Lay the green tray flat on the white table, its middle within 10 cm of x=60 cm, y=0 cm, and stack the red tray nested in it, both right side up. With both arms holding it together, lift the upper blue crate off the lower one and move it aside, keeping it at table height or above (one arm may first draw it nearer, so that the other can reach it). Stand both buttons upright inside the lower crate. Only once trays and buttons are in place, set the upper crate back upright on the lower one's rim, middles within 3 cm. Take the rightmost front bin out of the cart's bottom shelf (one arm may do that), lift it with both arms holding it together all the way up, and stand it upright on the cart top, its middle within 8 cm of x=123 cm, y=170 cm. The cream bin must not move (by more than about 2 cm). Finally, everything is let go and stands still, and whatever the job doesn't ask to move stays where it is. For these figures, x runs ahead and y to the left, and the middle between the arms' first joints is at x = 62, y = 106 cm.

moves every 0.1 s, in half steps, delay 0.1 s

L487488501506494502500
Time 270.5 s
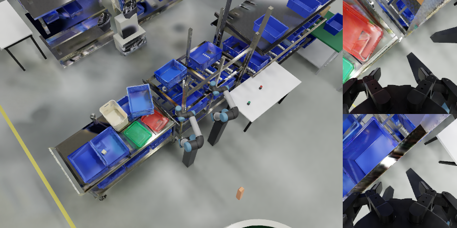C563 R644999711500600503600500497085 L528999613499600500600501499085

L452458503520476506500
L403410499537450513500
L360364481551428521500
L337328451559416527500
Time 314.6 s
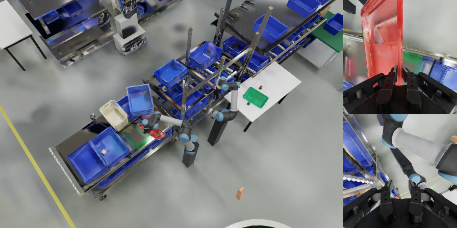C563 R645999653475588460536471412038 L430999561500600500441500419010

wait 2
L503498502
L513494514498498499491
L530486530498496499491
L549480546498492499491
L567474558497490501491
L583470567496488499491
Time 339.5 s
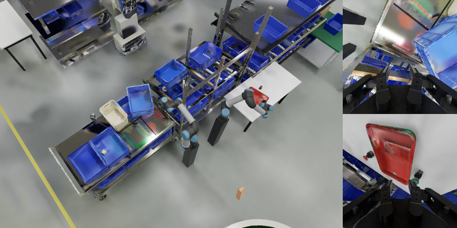C563 R846999713482570569446552434038 L476999646490598516404486525047

L410558567462448510500
L416558566464450514500
L424556564466454518500
L432554560469460520500
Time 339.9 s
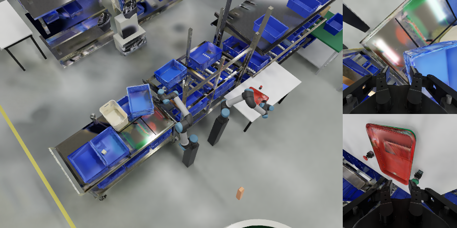C563 R846999713482570569446552434038 L460999658482598488402481496047

L442550555472466522500
L453546547476472520500
L463536540482478519500
L472530529488486514500
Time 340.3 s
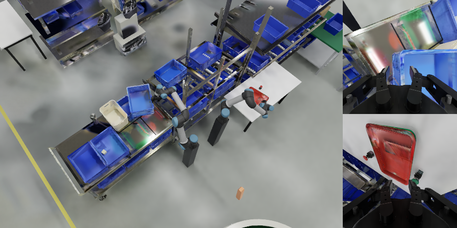C563 R846999713482570569446552434038 L450999667473591469407467482047

L484518520493492510500
L493508510
L499502504
hold
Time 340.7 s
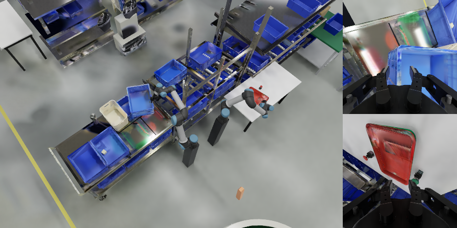C563 R846999713482570569446552434038 L448999669471589465410462480047

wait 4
L498510496
L496520492
L495522489
L496518488
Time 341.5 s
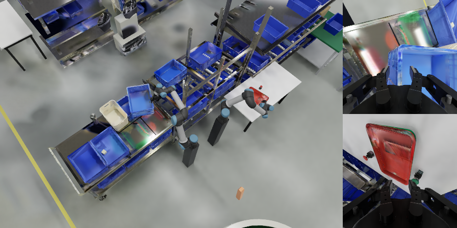C563 R846999713482570569446552434038 L448999669471589465410462480047

L496516488
L496514488
L495512489
L497506491
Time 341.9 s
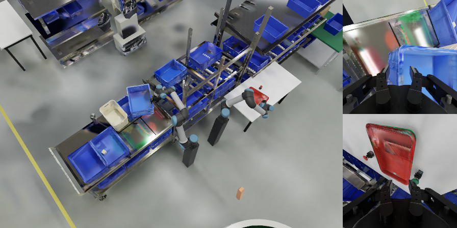C563 R846999713482570569446552434038 L447999667471589465410462480047

L496506492
L496504492
L496506492
L497506491
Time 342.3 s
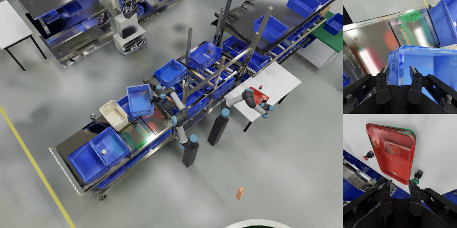C563 R846999713482570569446552434038 L446999666471589465410462480047

L497504491
L496504492
L496502492
L497502493
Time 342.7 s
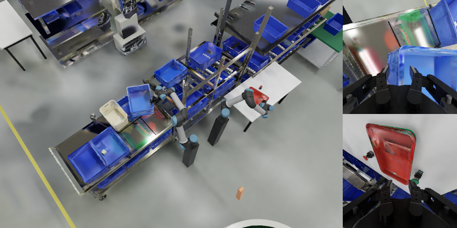C563 R846999713482570569446552434038 L446999666471589465410462480047

L497502493
L497502493
L497500493
L497500493
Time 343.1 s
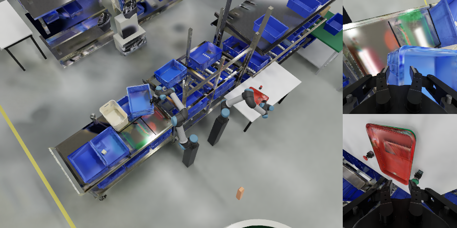C563 R846999713482570569446552434038 L446999665471589465410462480047

L497500493
L497500493
L499500494
L499498494
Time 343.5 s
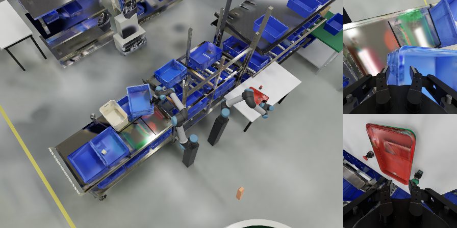C563 R846999713482570569446552434038 L445999665471589465410462480047

L499498494
L499496494
L498496496500502500460
L498496496500502500460
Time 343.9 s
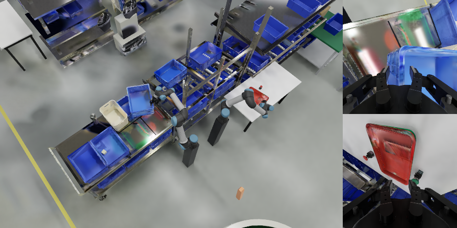C563 R846999713482570569446552434038 L445999665471589465409462480046

L498498496500500500460
L499500497500500500469
L501500498500500500484
L500498500500500500484
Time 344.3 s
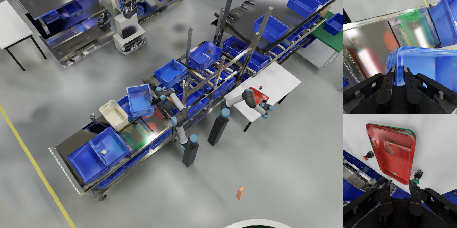C563 R846999713482570569446552434038 L445999664471589465409462481016

L500498500500500500484
L500496500
hold
L500496500
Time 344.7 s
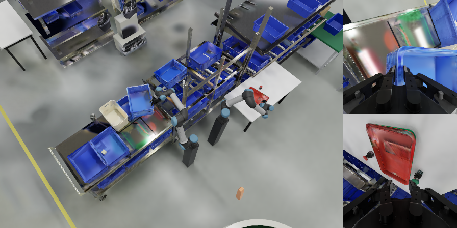C563 R846999713482570569446552434038 L445999664471589465409463481016

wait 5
L488496499500506500490
L480496498500514500490
L471496497500520500490
L472498498502520501490
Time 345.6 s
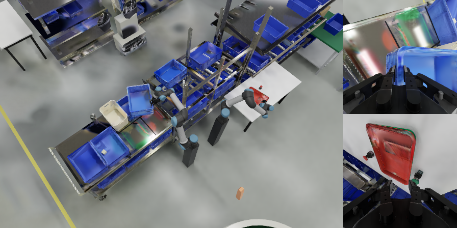C563 R846999713482570569446552434038 L442999664469589467408463487016

L476498493502518501490
L480498486500518500490
L483498483500518500490
L483498483500518500490
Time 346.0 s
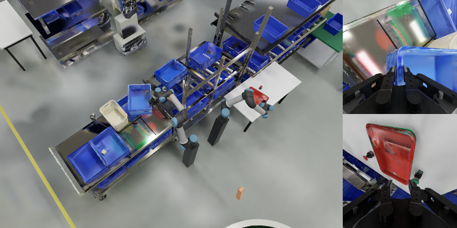C563 R846999713482570569446552434038 L438999662465589471407463498016

L490498490500512500490
L488498492500512500490
L488498492500512500490
L487498491500512500490
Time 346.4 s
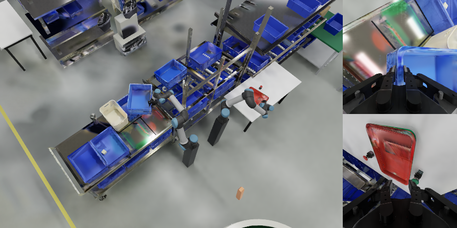C563 R846999713482570569446552434038 L436999660463589474407463506016

L488498492500510500490
L490498493500510500490
L490498493502510501490
L492498494502510501490
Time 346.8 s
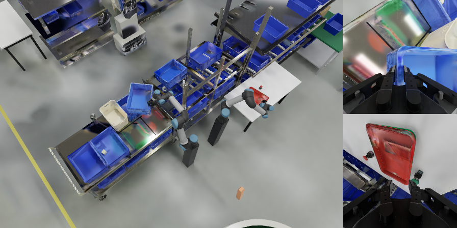C563 R846999713482570569446552434038 L434999659461589477408463511016

L492500494500508500490
L492500497500508500490
L492500497500506500490
L494500498500506500490
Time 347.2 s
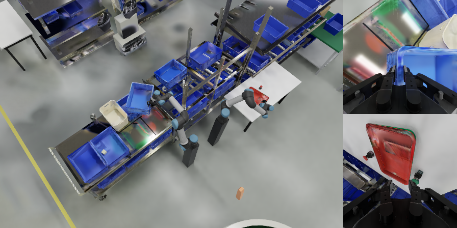C563 R846999713482570569446552434038 L432999658460589479409463516016

L494500498500506500490
L496500499
L497500498
L497500498500504500490
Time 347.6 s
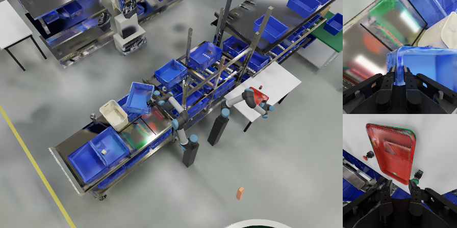C563 R846999713482570569446552434038 L431999657459589479409463518016

L497500498
L496500499500506500490
L497500498
L495500497501504498490
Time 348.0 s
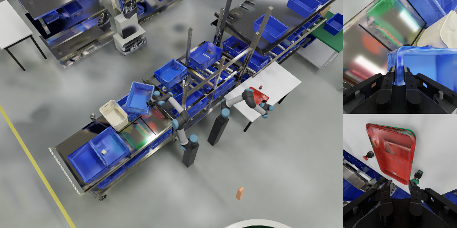C563 R846999713482570569446552434038 L430999657459589480410463521016

L497500498501504498490
L496500499
L496498499502506501490
L496498499
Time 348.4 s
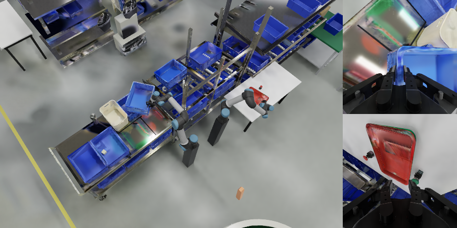C563 R846999713482570569446552434038 L429999656459589482410463523016

hold
hold
hold
hold
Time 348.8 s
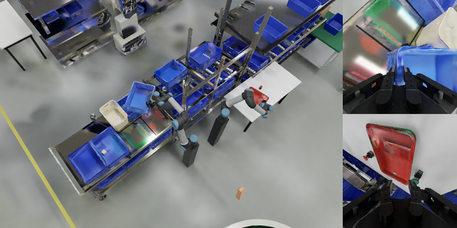C563 R846999713482570569446552434038 L429999656458589483410463524016

L491500496500508500490
L482500490500514500490
L477500487500518500490
L477500487500518500490
L478500490500520500490
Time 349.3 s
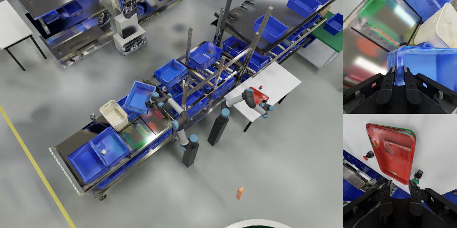C563 R846999713482570569446552434038 L426999655457589487413463532016

L475500490500520500490
L477500491500518500490
L475500490500518500490
L476502493500518500490
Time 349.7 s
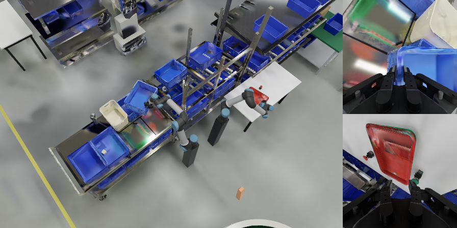C563 R846999713482570569446552434039 L421999653455589492418462543016

L473504493498520499490
L473506496498520499490
L472506495498520499490
L473506496500520500490
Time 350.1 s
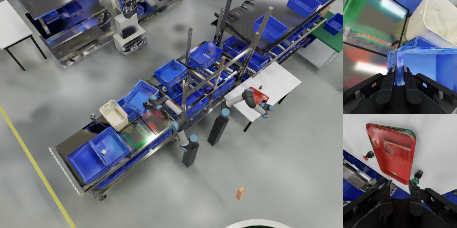C563 R846999713482570569446552434039 L416999652455589498424463553016

L471506497500520500490
L471506499500520500490
L470508498498520499490
L468508500498520499490
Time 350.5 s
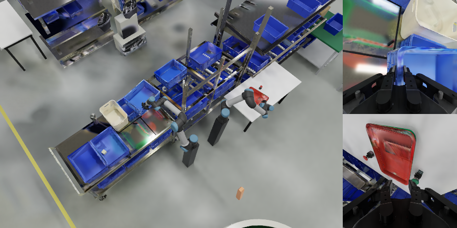C563 R846999713482570569446552434039 L411999651455589504431462562016

L468506500500520500490
L467506502500520500490
L467506502500522500490
L466506503498522499490
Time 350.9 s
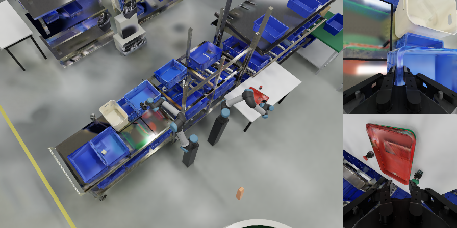C563 R846999713482570569446552434039 L406999651455589510440462571016

L468506504498522499490
L468506504498522499490
L468508504501522498490
L467508506501522498490
